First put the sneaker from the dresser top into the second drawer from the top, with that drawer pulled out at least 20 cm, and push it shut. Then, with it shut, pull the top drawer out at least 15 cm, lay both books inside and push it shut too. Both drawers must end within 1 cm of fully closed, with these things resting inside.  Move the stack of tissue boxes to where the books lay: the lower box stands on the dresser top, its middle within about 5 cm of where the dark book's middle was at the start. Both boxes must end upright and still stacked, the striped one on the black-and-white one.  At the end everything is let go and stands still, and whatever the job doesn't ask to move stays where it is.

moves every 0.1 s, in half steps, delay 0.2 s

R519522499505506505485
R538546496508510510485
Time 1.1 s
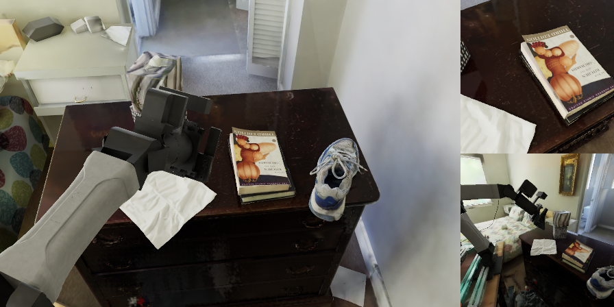C548 R477652379531567568592498460075

R553570493510514515500
R552590491511514522500
R546588500512512524500
R544582507516510525500
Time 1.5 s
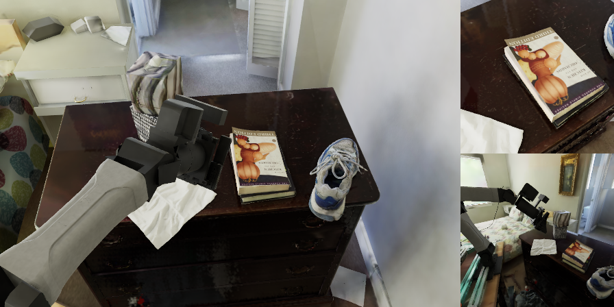C548 R486659376535565568588503452059

R544584512518510525500
R545594510516510527500
R544600507514510526500
R544596507516510527500
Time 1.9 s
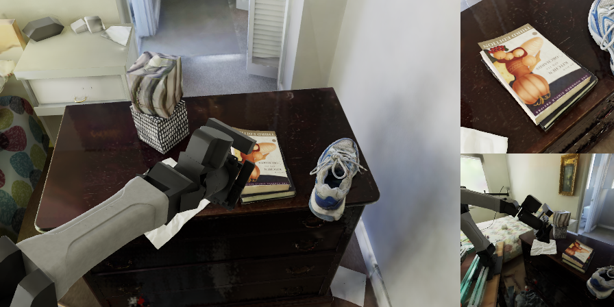C548 R497671375536562570582516444059

R544592505516512525500
R545592504518512525500
R543592503518512525500
R543592501518512527500
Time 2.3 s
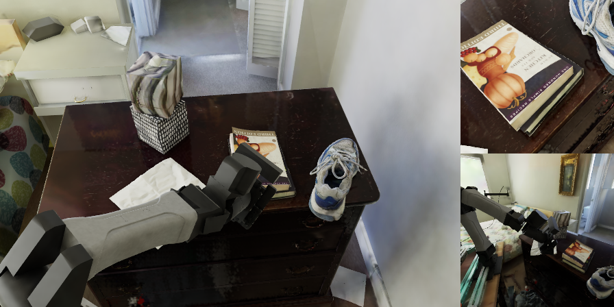C548 R505681375536561571575526440059

R541590501518512527500
R542590499518512525500
R538592498518512525500
R536594497518512527500
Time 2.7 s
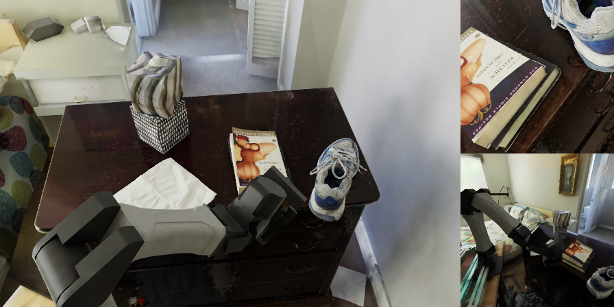C548 R515692375537559572567537436059

R533596499516512527500
R535594501516512527500
R538586504519514524500
R545578510519514522500
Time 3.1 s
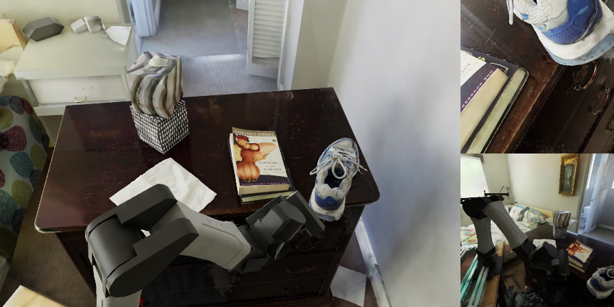C548 R522706373536559573556548433059

R550572513520514518500
R550570515520514518500
R545576516520514520500
R540582515517512521500
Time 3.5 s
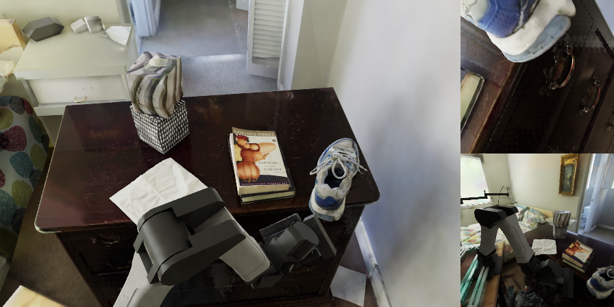C548 R531718374538556573546557432059

R536586514517512521500
R532588513517512521500
R529590514515514521500
R527592515515512523500
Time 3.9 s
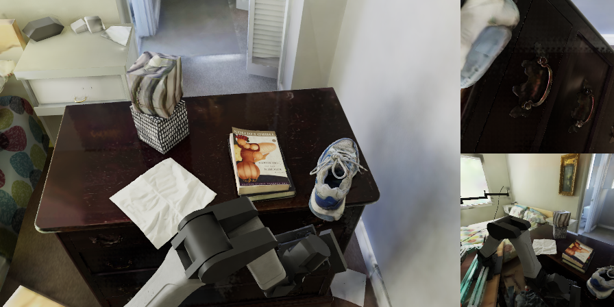C548 R540731378540553575536566434059

R526592517515512523500
R524594517515512523500
R521596514513514522500
R517600513512512524500
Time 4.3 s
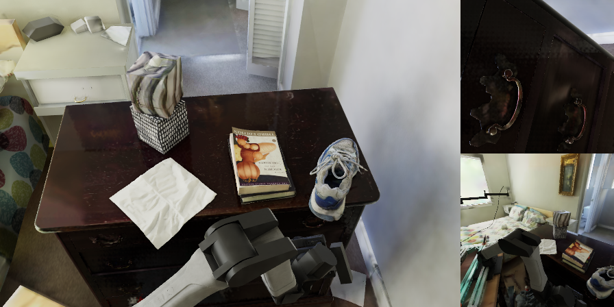C548 R547743382541551576528572436059

R517604513512514526500
R517606515510514525500
R513608512510514525500
R510610511510514525500
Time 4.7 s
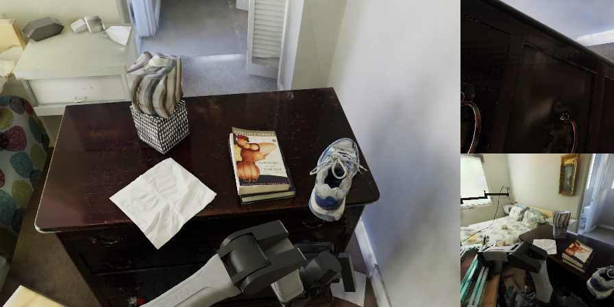C548 R553753385543549576521577439059

R506608510507514527500
R494592500504510524500
R490586497502510525500
R487584494500510525500
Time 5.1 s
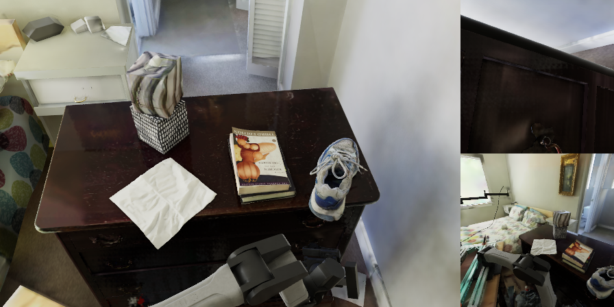C548 R559763389545545577515581444059

R487588494500510525500
R478592490497510528500
R473592485495508528500
R471588484493508527500
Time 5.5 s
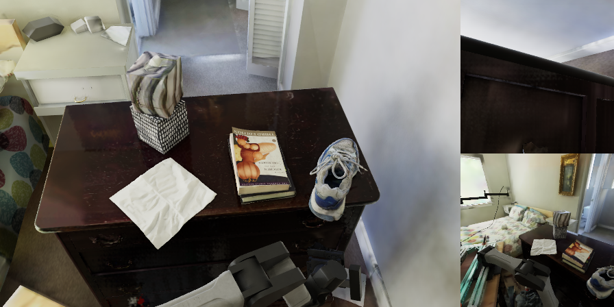C548 R563767392546542578512584447059

R473582485493508525500
R475578485494508523500
R473578485494508523500
R471580484494506523500
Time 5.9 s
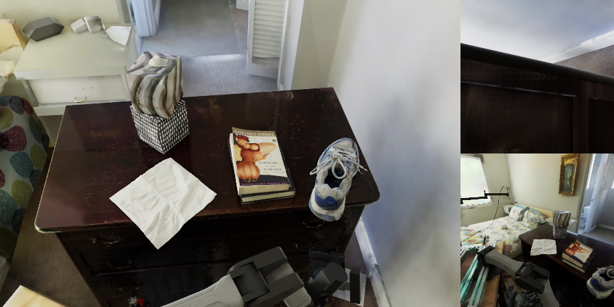C548 R565770392546542578509585448059

R467578483492506523500
R465574483492506523500
R464570480490506522500
R466566481490504520500
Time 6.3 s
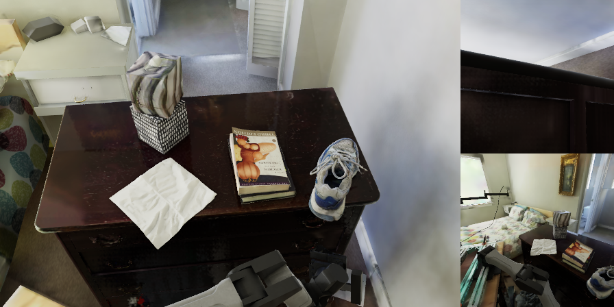C548 R565772393546543578508586449059

R466564481490504520500
R465562483493504519500
R467558483493504517500
R474544487494504513500
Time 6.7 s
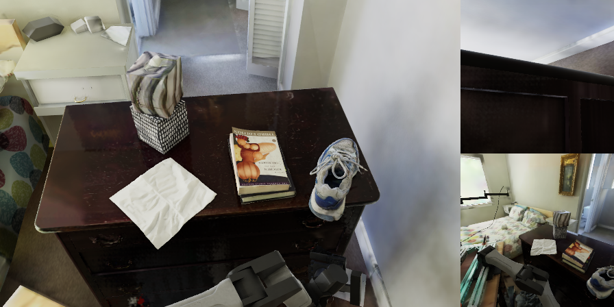C548 R563776391545546577504585447059

R487520494496502507500
hold
R503490505
R503488505
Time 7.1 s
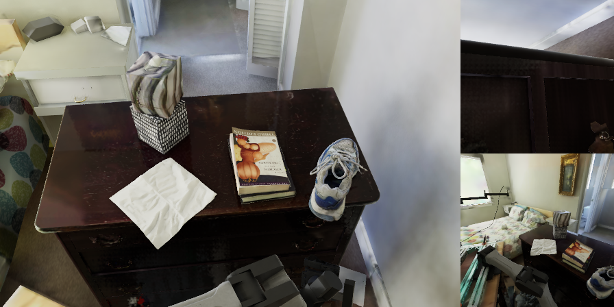C548 R560781389543551575498583445059

R503490505
R503490505
R503490503
R503490503
R505490503
R507486504
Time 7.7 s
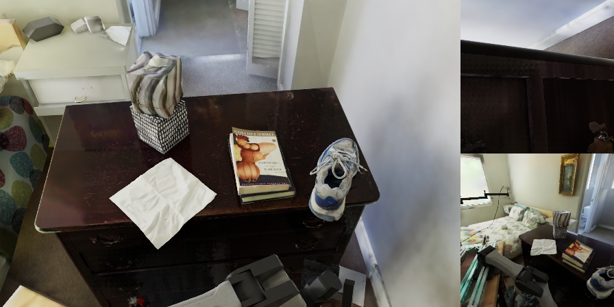C548 R560782389543551574497583444059

R509486504
R509486504
R509486504
R509486504
R509486504
R509486504
R507486504
R507488504
R505492503
hold
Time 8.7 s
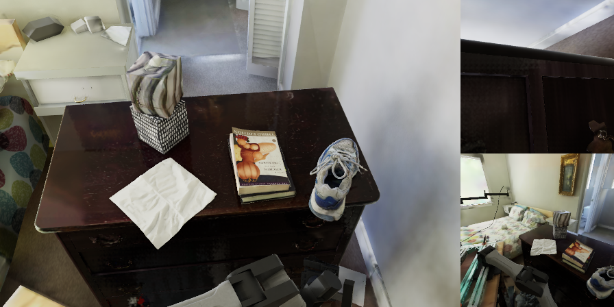C548 R560781390544550575498583445059

R498504499
R496504499
R496504499
R488504513500496500500
R479502525500492500500
R475502533500490500500
R481502526500492500500
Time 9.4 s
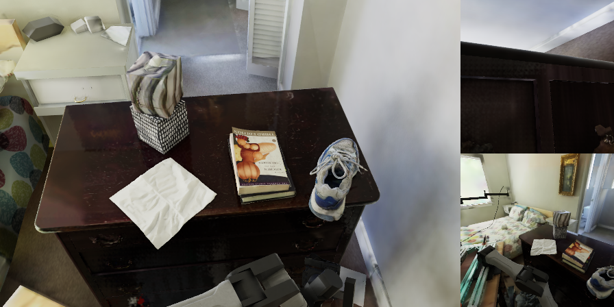C548 R559780392543550576500584445059

R486502521
R492500514501496498500
R493500513
R492500514501496498500
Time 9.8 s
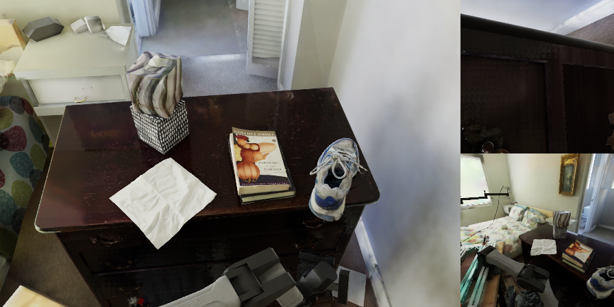C548 R557780395540550577501584445059

R492500516501494498500
R493500517
R493500517
R493500517
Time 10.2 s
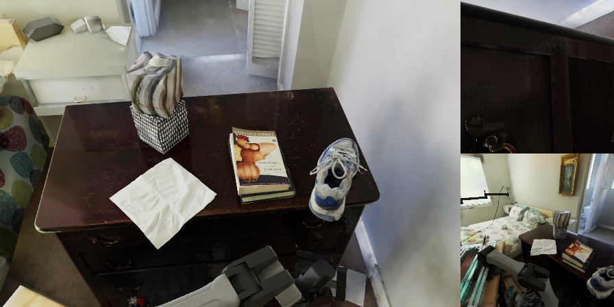C548 R555780397539550577502584445059

R493498517
R493500517
R493500517
R493498517
R493500517
R493498517
R493500517
R494498521501494498460
R495498526501494498460
R495498526501494498460
R493506517498494501477
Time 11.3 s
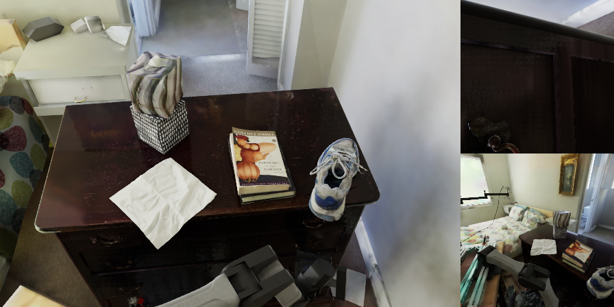C548 R556778399539548578504584446023

R490510514499494504500
R491510518499492504500
R490508522499492502500
R491506525501492498496
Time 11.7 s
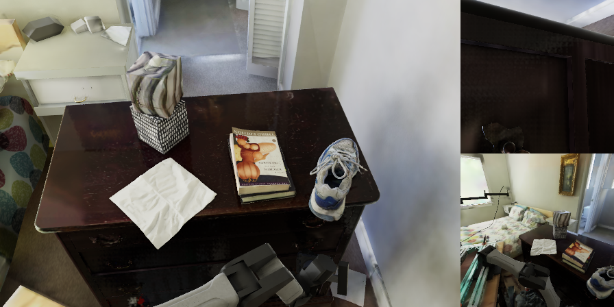C548 R556778400537550578503584445004

R491506525502494494496
R491506525502494492497
R491506525502494492497
R491506525504494491497
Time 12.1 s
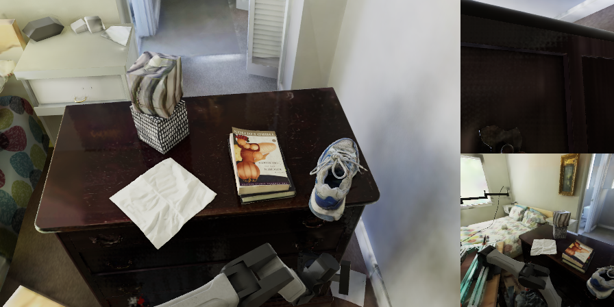C548 R556778400536552578501583445004

R498506508504496491497
R503506490504498491497
R508508463503498490497
R513508435503498490497
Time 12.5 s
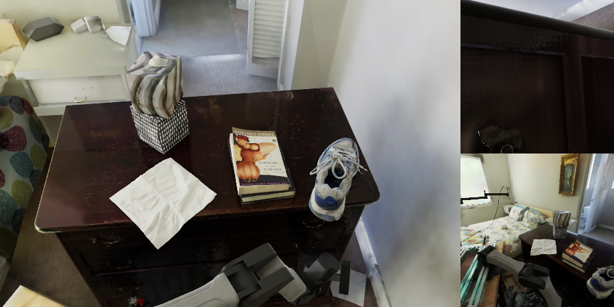C548 R556778400535552578501583444004

R511510412502498492497
R513510388
R513510381
R512510375
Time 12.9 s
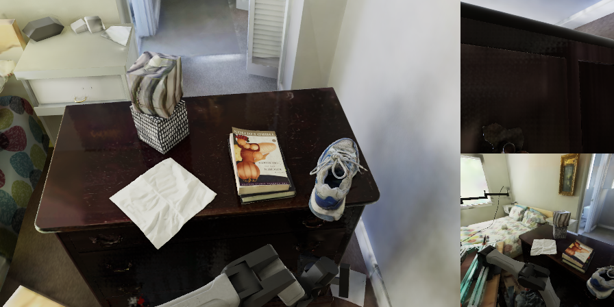C548 R557778393538549578504584445004

R512510375
R511510387
R511510389
R513510390497498495496
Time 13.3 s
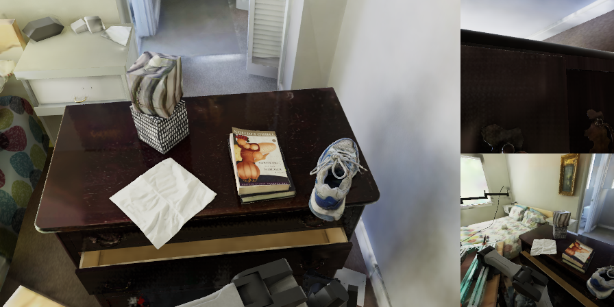C548 R558778378536549579502585447004

R511510395495498495496
R511510389495498497496
R512510383495498497496
R512510385
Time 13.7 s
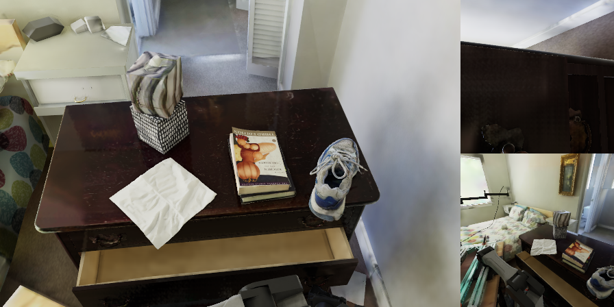C548 R559778368536548580504585448004

R511510379
R511510379494502498496
R512510385494502500496
R510510409494502500496
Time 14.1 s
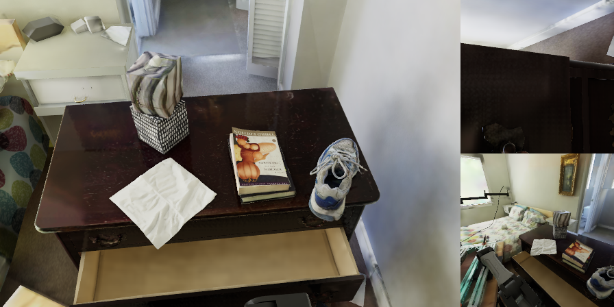C548 R561778353535547581505585448005

R509510420494502500496
R508510430494502498496
R508510440494500498496
R506510446494500498496
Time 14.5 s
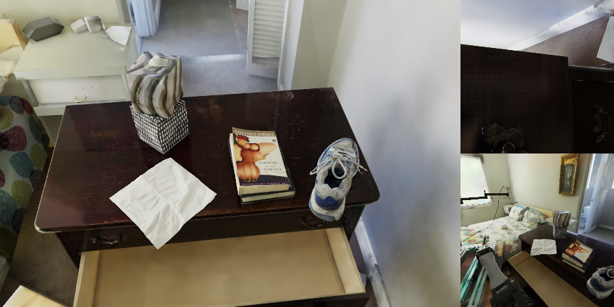C548 R562778344536547581504585448005

R508510448494500498496
R507510450494502498496
R508510448494502498496
R506510446494504498496
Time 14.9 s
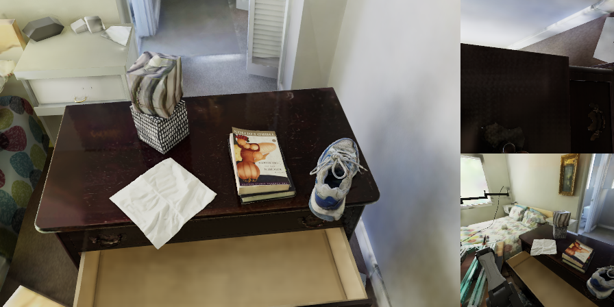C548 R562778341535548581505585448005

R507510444496504499496
R506510446
R507510452
R505510458
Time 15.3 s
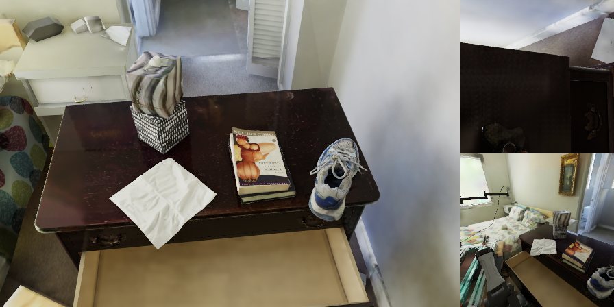C548 R562778339535548581505585447005

R506510462
R505510466
R504510468
R504510470
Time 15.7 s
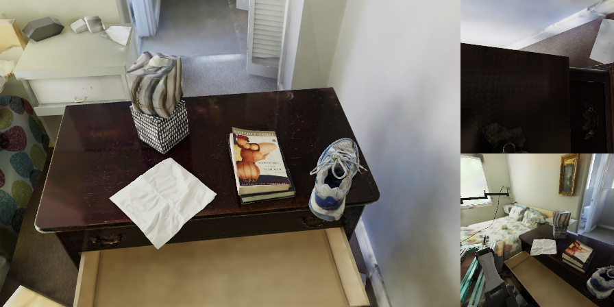C548 R562778337535548581505585447005

R505510474
R504510478
R504508485
R503508490
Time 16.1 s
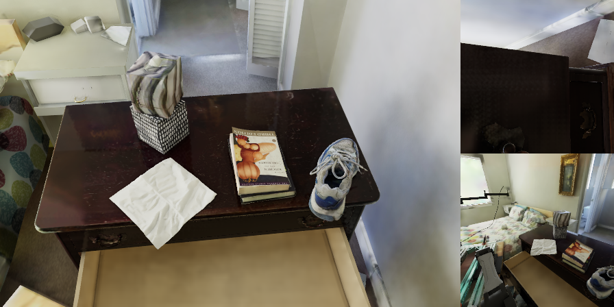C548 R563778334535548580505585447005

R502508499
R501508502
R501508504
R501508504
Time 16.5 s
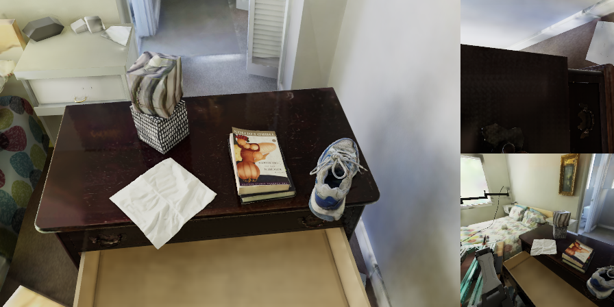C548 R563778333536548580504585447005

R500506506
R501506504
R490492483497500497540
R480478459497500497540
R475436454488504497540
R476388465485506496540
R498342491478508488523
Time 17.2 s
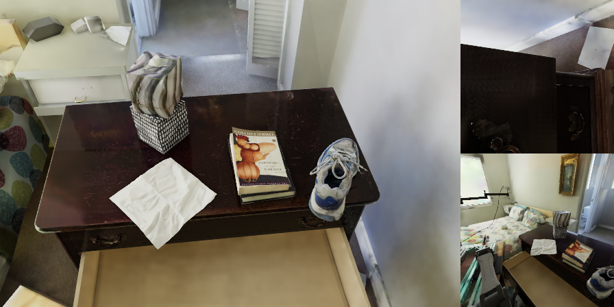C548 R558778325539554575501581442057

R523320506473508478512
R524322527469510475500
R506336547468512479500
R484360574470514488500
